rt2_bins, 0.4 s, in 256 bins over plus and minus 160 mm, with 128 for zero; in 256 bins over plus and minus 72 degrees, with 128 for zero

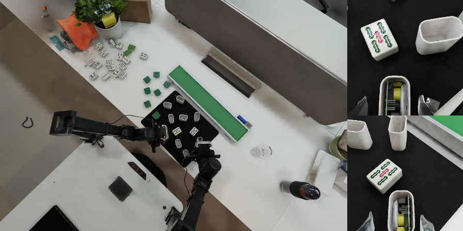R 366 -164 70, 58 57 -59, 70 -72 -1, 43. L 267 21 51, 49 -42 -76, -65 -76 0, 44. Camera 208 -118 1071, 18 16 -97, 68 -74 0

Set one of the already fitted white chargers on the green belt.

0 128 128 128 128 128 128 131 130 126 117 129 129 129 209
